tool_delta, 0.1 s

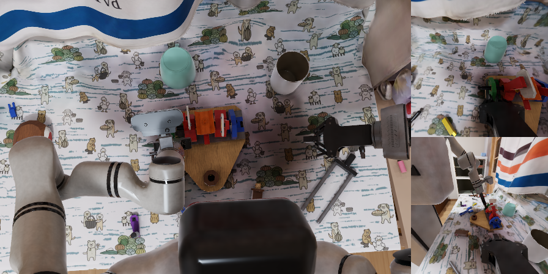R 229 817 162, -83 55 4, 2 -6 100, 0. L -80 903 177, -5 92 39, 99 0 13, 12. Camera 964, 0 98 20, 100 0 0

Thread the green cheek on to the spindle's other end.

L498504500500499500488
